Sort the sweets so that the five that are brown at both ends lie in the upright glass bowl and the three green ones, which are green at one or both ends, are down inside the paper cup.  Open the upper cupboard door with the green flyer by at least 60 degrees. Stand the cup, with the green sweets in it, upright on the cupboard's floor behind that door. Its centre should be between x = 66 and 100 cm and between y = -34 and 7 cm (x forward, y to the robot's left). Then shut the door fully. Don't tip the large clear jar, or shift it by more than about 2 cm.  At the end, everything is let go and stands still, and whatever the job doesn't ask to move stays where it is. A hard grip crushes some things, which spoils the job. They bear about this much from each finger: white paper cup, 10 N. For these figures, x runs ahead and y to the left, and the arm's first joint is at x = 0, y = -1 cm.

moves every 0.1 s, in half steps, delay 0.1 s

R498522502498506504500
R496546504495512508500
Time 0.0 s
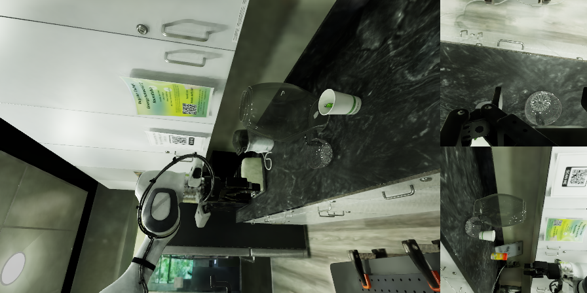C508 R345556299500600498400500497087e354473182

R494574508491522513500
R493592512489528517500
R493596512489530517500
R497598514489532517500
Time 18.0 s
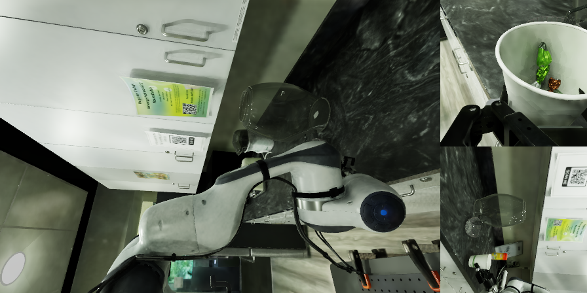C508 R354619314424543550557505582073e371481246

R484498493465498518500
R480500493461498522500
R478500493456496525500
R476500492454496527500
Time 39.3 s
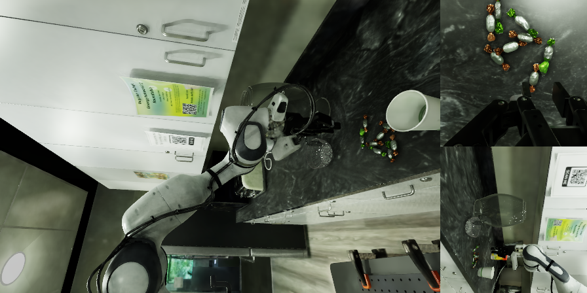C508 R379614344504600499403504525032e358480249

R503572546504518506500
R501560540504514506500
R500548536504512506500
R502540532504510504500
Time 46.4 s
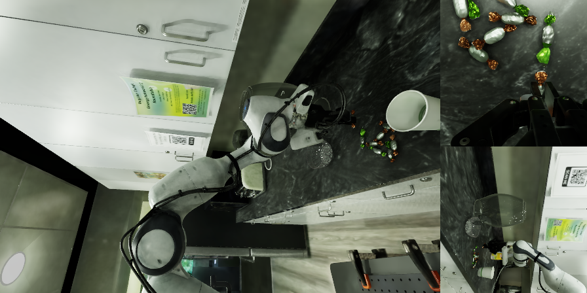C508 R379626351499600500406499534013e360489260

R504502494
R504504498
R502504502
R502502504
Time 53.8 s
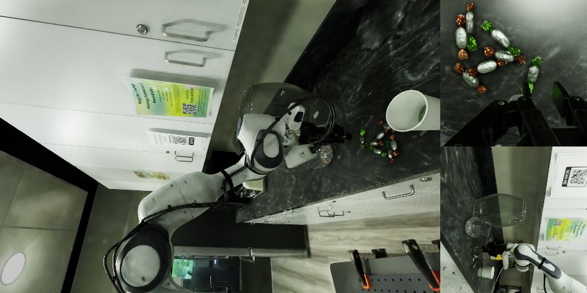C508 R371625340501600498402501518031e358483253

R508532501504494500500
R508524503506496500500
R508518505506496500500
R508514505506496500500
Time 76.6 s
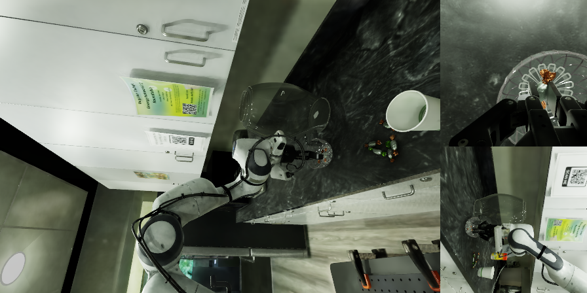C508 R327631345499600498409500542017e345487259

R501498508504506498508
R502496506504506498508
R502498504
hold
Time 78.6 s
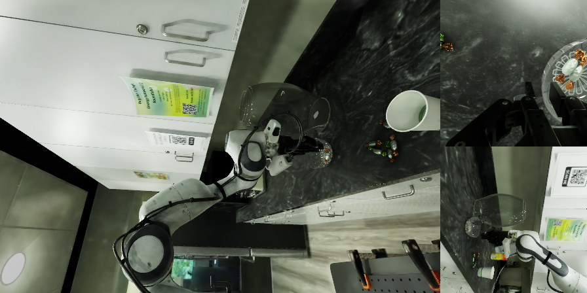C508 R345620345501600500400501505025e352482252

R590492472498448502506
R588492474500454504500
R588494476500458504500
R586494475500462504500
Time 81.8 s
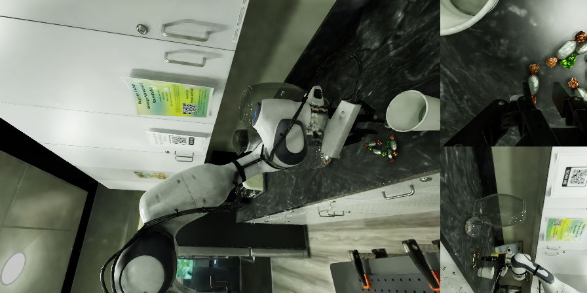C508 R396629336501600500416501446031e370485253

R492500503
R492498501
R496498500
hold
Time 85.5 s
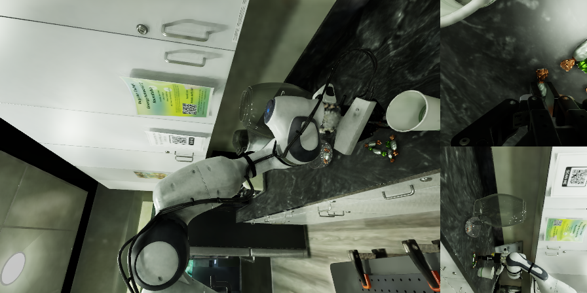C508 R397635339500600500415500447013e372489258

R493432490
R489456485
R487474483
R487480483
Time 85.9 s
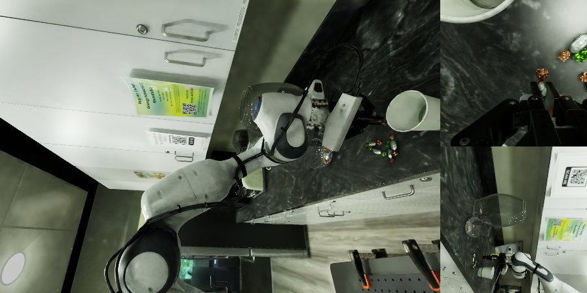C508 R398629339501600500415501447013e371486254

R487482485
R489484489
R491488491
R494492496
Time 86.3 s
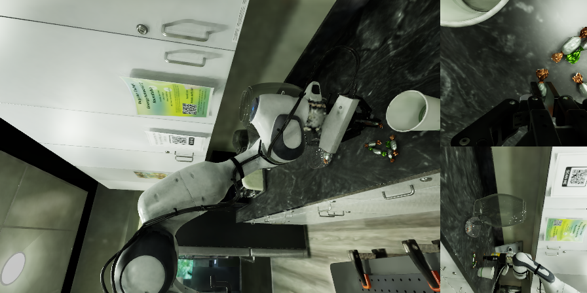C508 R396627337501600499416500446013e370485253

hold
hold
R502504502
R502504504
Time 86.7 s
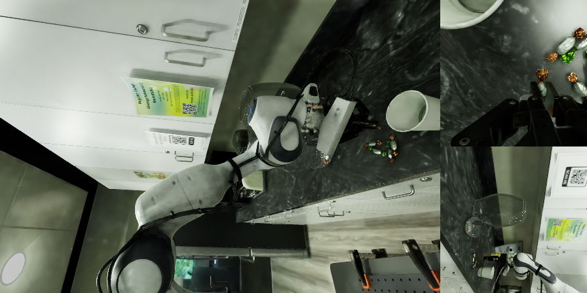C508 R396626337501600499416500446013e370484252

R502504504
R502504504
R502504504
R502504504
R502504504
R502504504
R502504504
R502504504
R502502504
R502502504
R502500506
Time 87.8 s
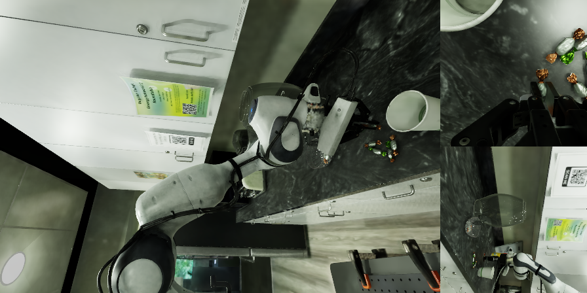C508 R396626337500600499415500447013e370484252

R502500506
R482496507502498500490
R459492507504496500490
R433486510506492500490
R415482509508492499490
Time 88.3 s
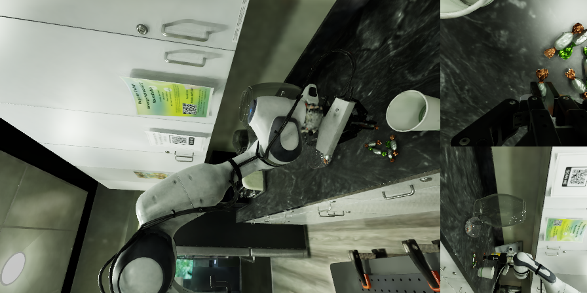C508 R392626339499600500417500445013e369484252

R412480502508492497490
R406476496508494497490
R406470492508494495490
R406468490508494495490
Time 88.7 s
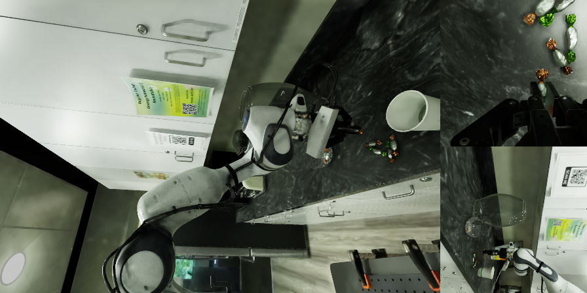C508 R378625342499600504420501440013e365483252

R409466488508492495490
R409468488508492495490
R411468488508492493490
R413470488508492493490
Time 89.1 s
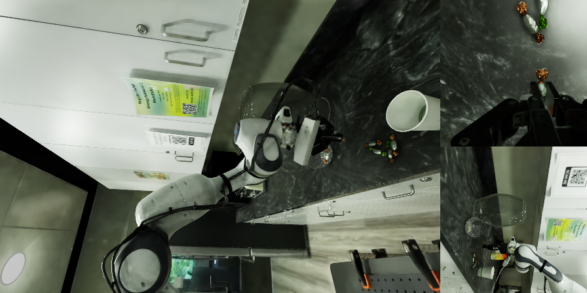C508 R363621344499600507423503437013e360481250

R411472488508492493490
R411474488508492493490
R410478490508494495490
R410480490508494495490
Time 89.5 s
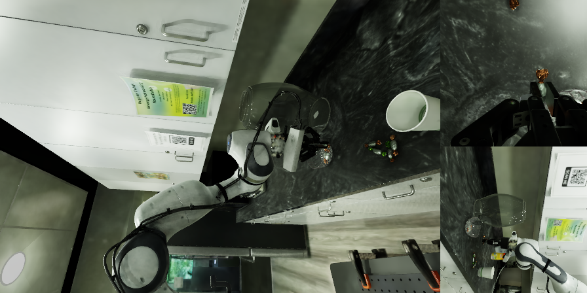C508 R348619345499600510426506433013e356480249

R414484493508496495490
R418500493506496494490
R420518495506498494490
R440522496504498496490
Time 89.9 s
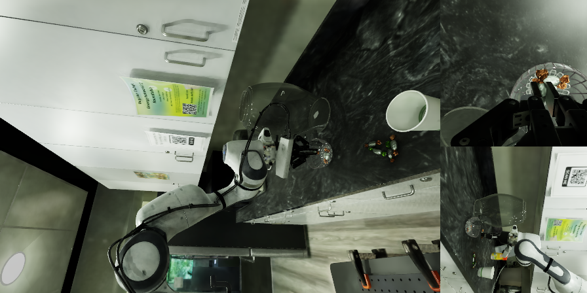C508 R334618346500599512428508431013e352481250

R460544497
R478560501
R490564503
R494560506
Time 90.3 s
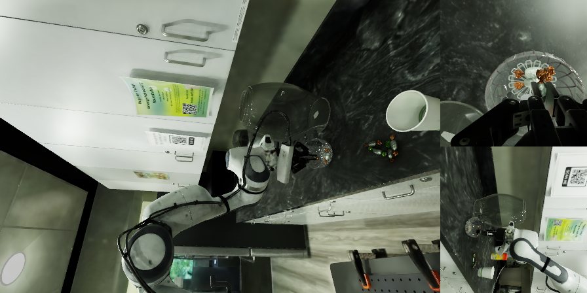C508 R328625344500599512428508431013e350483253

R495540508
R497520508504502496490
R499506508504500494514
R502498506504500494507
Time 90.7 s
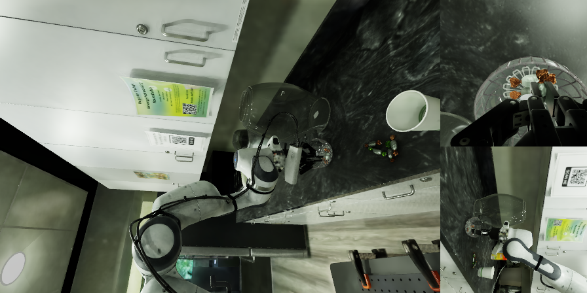C508 R327630345499599512428508431013e350486257

R502498504504500494507
R504498504
hold
hold
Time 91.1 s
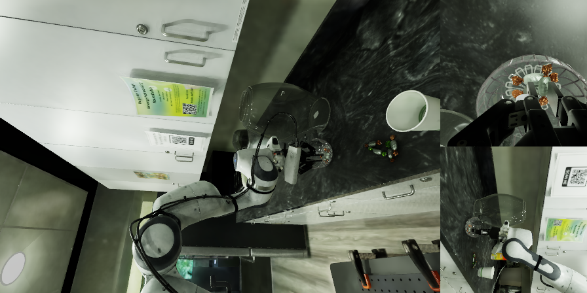C508 R328630345501599513428510431020e349486257

hold
hold
hold
hold
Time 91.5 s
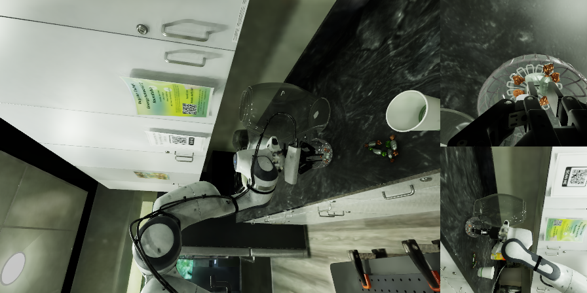C508 R328630346502599514428511431020e349485257

R502480496
R502460496
R525434490498496502500
R545414481494492502500
R572430467488484501500
R589452456486480501500
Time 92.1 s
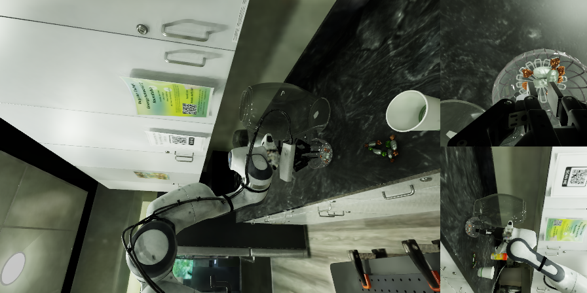C508 R333621347502599514430511430020e351483253

R591478450486476501500
R588496447486476503510
R584502447486478503510
R577502451486478503508
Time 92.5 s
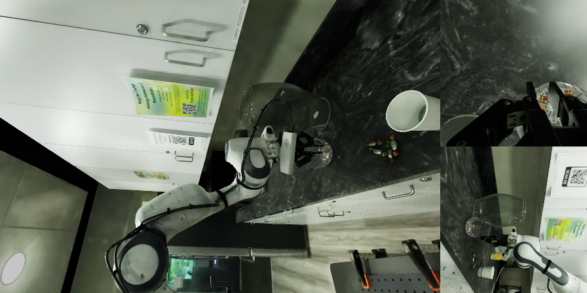C508 R348620343502600509436509423031e355480249

R577500453486480503500
R579500455488480505500
R577500457490482505500
R569508458490484505500
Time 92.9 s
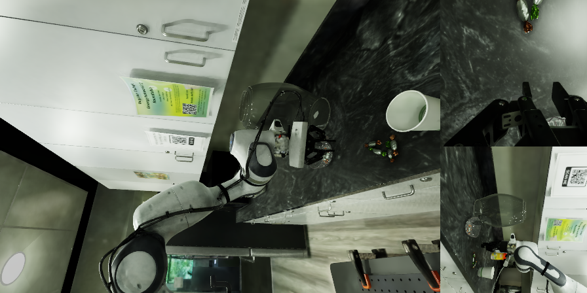C508 R362621339502600505443505418031e359480248

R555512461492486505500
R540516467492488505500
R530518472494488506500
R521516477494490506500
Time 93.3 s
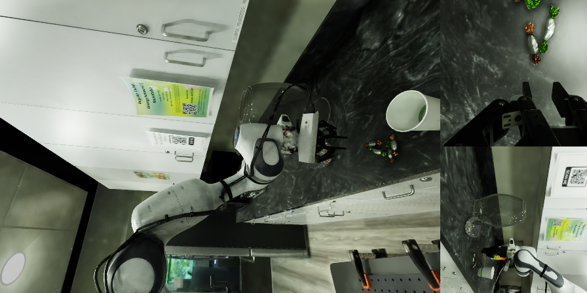C508 R370623336502600502446503416031e362480248

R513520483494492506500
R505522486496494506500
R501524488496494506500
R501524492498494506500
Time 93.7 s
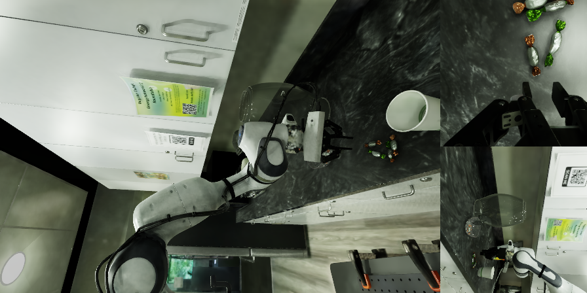C508 R372625334502600500447501415031e363481249

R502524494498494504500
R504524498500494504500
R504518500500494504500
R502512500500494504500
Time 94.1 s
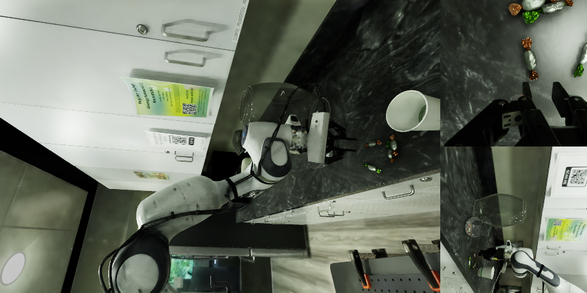C508 R372628333501600500447500415031e364482250

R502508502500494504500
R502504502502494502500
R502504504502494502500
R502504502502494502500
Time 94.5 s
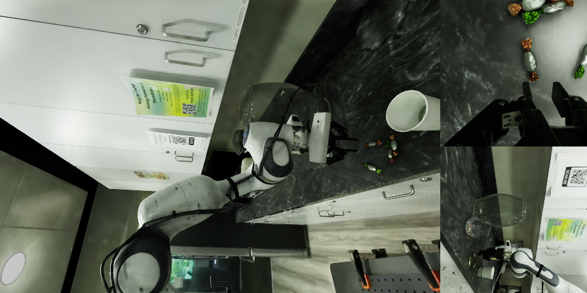C508 R372628334501600500448500415031e364482250

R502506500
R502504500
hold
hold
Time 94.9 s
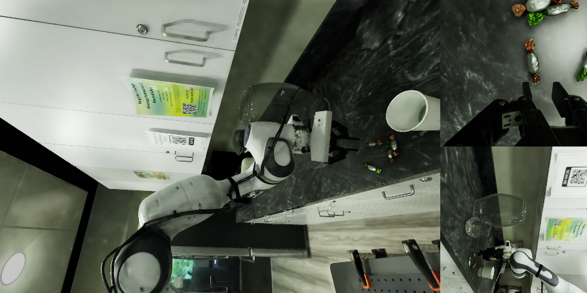C508 R373629334501600500450501413031e364482251

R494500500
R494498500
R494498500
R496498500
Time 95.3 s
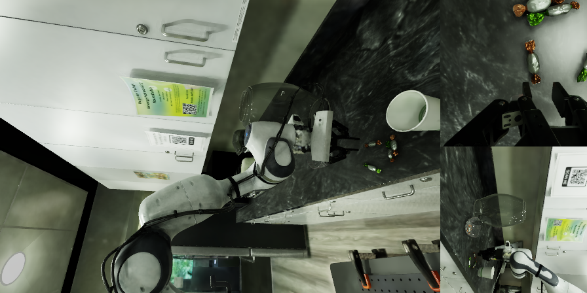C508 R373629334500600500450500413031e365482251

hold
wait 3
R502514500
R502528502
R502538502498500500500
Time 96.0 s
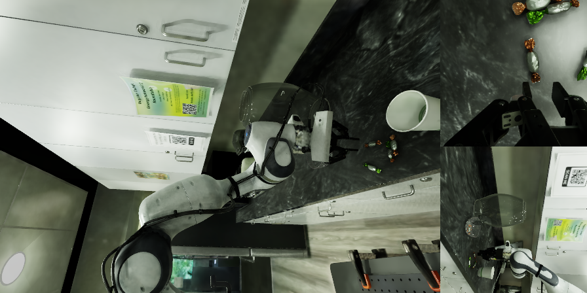C508 R373630334500600500450500414031e365483251

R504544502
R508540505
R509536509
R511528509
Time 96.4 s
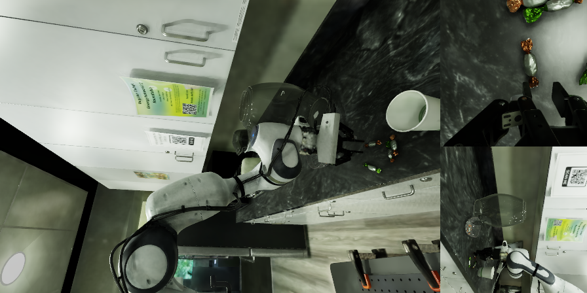C508 R372635333499600500450499414031e366485254

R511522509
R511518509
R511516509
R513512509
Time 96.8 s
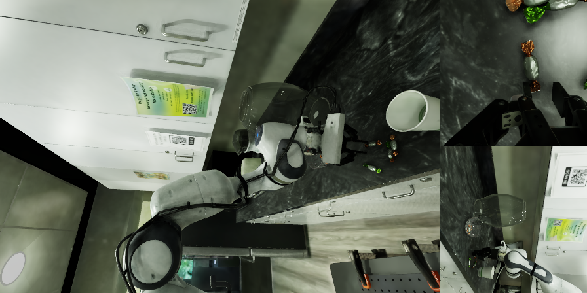C508 R371638333498600500449499414031e367486256

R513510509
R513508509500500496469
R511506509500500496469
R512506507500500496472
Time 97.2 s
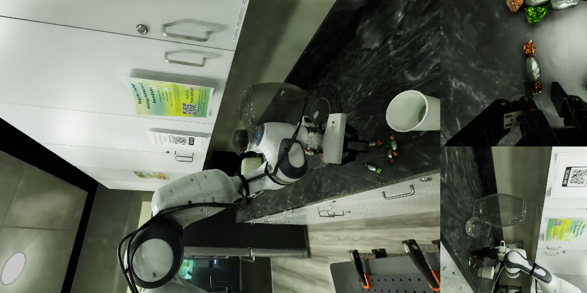C508 R372638333498600500449499414018e367487256

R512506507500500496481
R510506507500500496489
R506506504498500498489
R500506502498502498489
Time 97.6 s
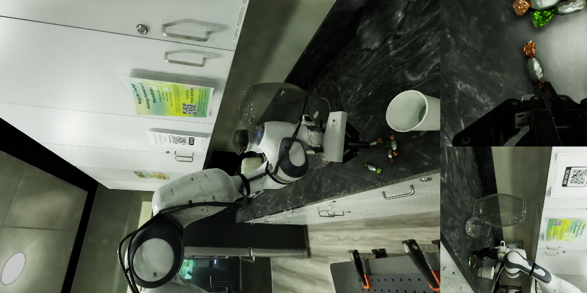C508 R373638334499600500450500413010e367487257

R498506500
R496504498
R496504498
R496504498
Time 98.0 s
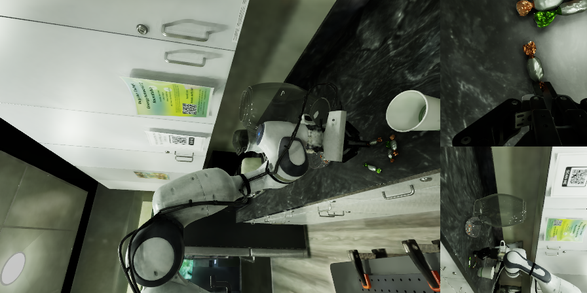C508 R374638335500600500449500414010e367487257

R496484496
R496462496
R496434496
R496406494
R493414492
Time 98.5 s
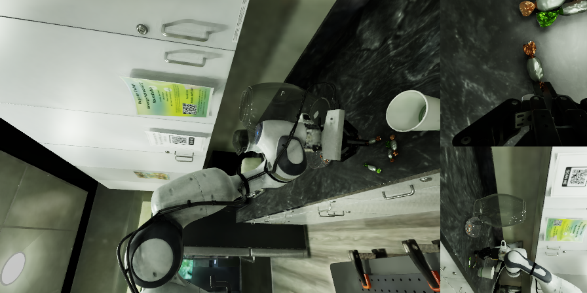C508 R374635336501600500449501414010e366486255

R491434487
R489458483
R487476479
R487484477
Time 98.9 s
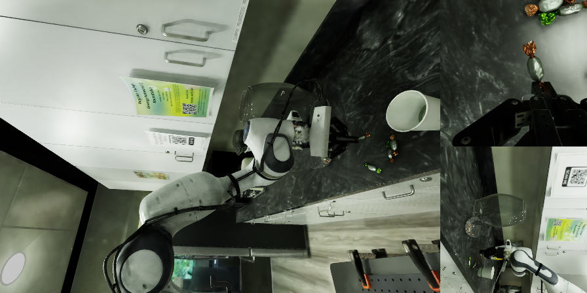C508 R375628337502600501450502414010e365483252

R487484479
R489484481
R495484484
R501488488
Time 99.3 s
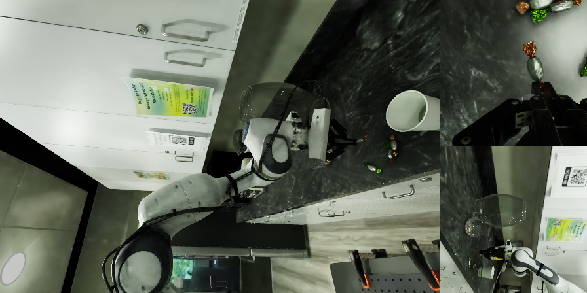C508 R373627335500600499448499415010e364482250

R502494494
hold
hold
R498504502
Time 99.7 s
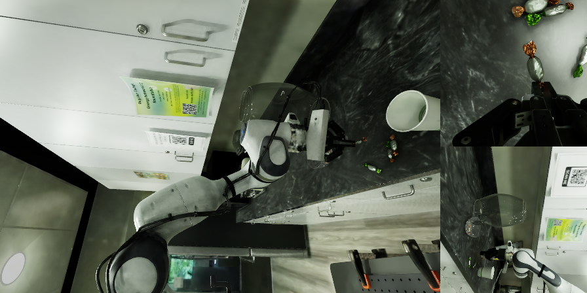C508 R373626334500600499449499414010e364481249

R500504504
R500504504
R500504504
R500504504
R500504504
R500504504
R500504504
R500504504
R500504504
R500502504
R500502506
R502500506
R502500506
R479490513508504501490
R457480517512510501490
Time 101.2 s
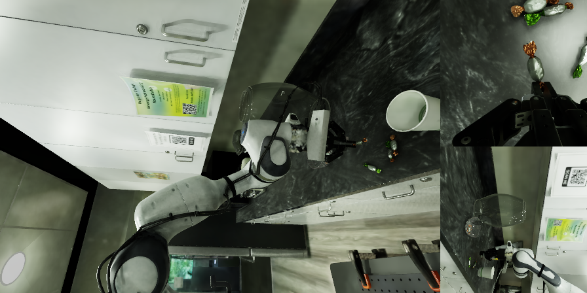C508 R373626334500600500449500414010e364481249

R433470520516516499490
R417462515520522499490
R409454508522526499490
R408450502520526499490
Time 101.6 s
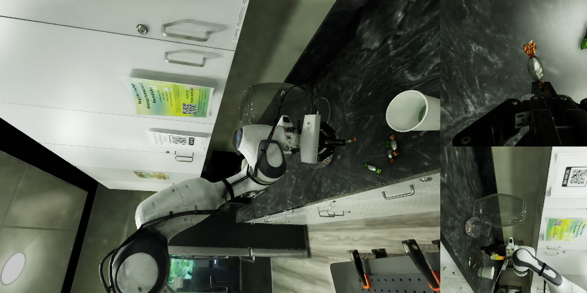C508 R362623340499600509443507418010e361480248

R410450498520526499490
R412452498518524497490
R436462492514518497490
R440470494512516497490
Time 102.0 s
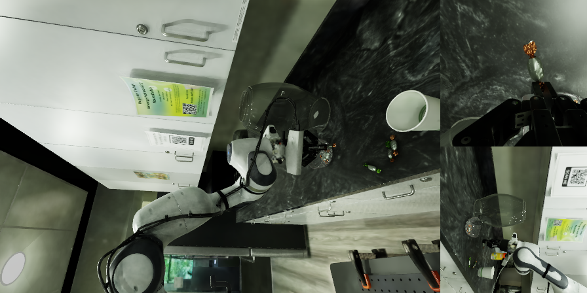C508 R347618343499598518435513425010e356478246

R440476498510514497490
R430480504510514497490
R442484500508512497490
R437494506508510497490
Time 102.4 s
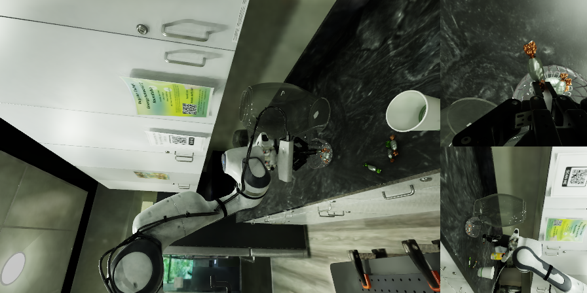C508 R336616345500598522431516429010e352478245

R435504512506510496490
R437510516506508496490
R443538518504506498490
R455562519504506498490
